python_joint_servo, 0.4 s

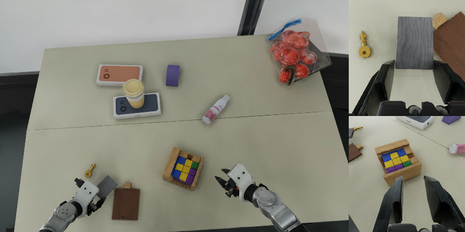R joints -14 -93 17 -27 81 19 17, 284 -127 146, 56 67 -48, 75 -66 -5, 25. L joints 13 108 -30 -10 -72 -11 -19, 237 267 47, 54 -35 -76, -60 -79 -7, 47. Camera 48 -8 1058, 43 3 -90, 3 -100 -2
right.servo_j([-0.242, -1.615, 0.296, -0.468, 1.422, 0.324, 0.292])
right.gripper.move(0.025)
left.servo_j([0.234, 1.885, -0.523, -0.182, -1.260, -0.199, -0.332])
left.gripper.move(0.047)

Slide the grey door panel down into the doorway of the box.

right.servo_j([-0.615, -1.423, 0.437, -0.406, 1.360, 0.644, 0.451])
right.gripper.move(0.024)
left.servo_j([0.275, 1.960, -0.563, -0.306, -1.126, -0.411, -0.131])
left.gripper.move(0.034)
